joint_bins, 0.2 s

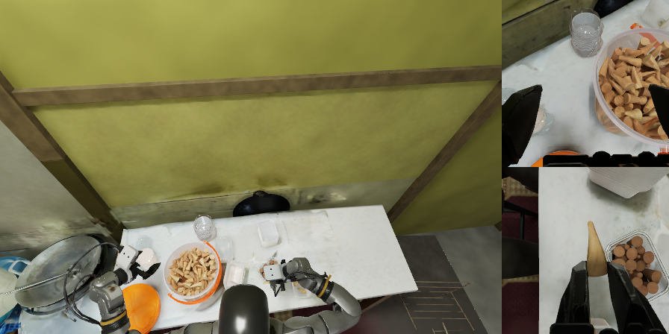R joints -37 -69 32 -37 20 42 67, 206 -98 140, 0 45 -89, 99 13 6, 15. L joints 19 84 63 6 -33 54 -82, 235 342 289, 70 -41 -58, -49 -87 3, 82. Camera -81 0 1132, 66 -1 -75, -1 -100 1

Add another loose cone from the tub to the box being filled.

170 107 116 156 124 92 116 0 128 128 128 128 128 128 128 255
